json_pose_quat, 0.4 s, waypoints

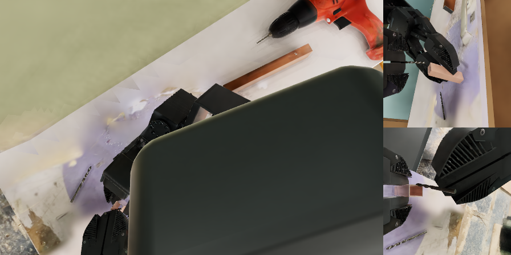R 181 156 41, -24 66 -71, 94 34 0, 16. L 164 172 137, 74 -45 -49, 35 89 -29, 3. Camera 121 39 824, 14 -9 -99, -55 -84 0
{"right": {"position": [0.181, 0.156, 0.041], "rotation": [0.310, -0.532, -0.756, -0.220], "gripper": 0.016}, "left": {"position": [0.164, 0.172, 0.137], "rotation": [0.455, 0.089, 0.859, -0.216], "gripper": 0.003}}

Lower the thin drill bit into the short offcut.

{"right": {"position": [0.183, 0.157, 0.042], "rotation": [0.309, -0.530, -0.758, -0.223], "gripper": 0.000}, "left": {"position": [0.168, 0.173, 0.142], "rotation": [0.478, 0.263, 0.824, -0.152], "gripper": 0.000}}
